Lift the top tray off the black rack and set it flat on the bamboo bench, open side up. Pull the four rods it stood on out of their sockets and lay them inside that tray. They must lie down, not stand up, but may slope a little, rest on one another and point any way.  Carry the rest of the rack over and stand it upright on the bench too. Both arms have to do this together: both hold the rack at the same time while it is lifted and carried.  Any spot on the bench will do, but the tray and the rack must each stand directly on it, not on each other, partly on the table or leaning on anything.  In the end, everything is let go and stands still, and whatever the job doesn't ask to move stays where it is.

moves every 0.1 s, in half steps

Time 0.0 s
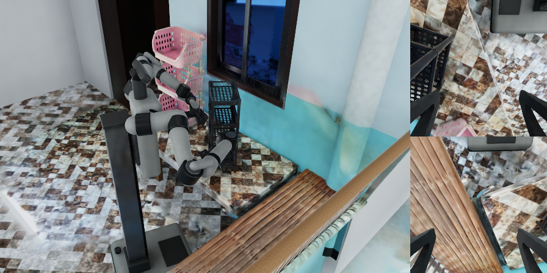C534 R516779598498600502464497593090e483721520 L482776681499600500408499462089e412689711

L498502499e498500499
L491506501495498502500e491498501
L481514499487496505500e485496500
L473524497480494507500e478496500
L469528502478492506500e472494499
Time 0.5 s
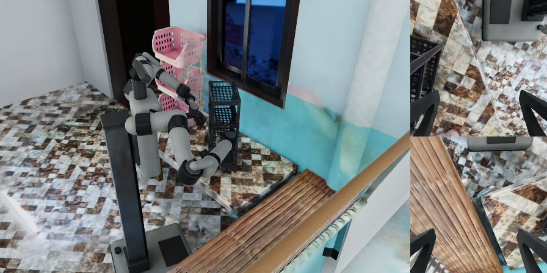C534 R516779598498600502464497593090e483721520 L478779679495599488409491460089e409689712

L467526497472488506500e470492499
L468522493466482503500e466490499
L473516497463478500500e464488498
L480510502461472495500e463484496
L490500509461464490500e464480494
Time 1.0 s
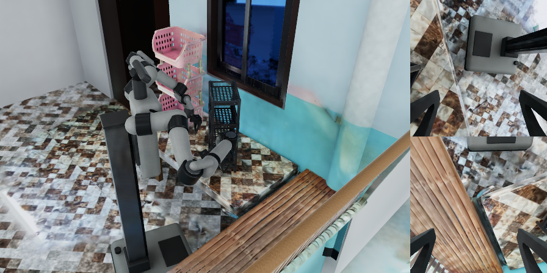C534 R516779598498600502464497593090e483721520 L473783676502589454417476450089e402686711

L503490523464458487500e466476493
L517480542466454482500e470474490
L528470563471450475500e472470489
L536460591479444472500e475468487
L538450613486440471500e479466489
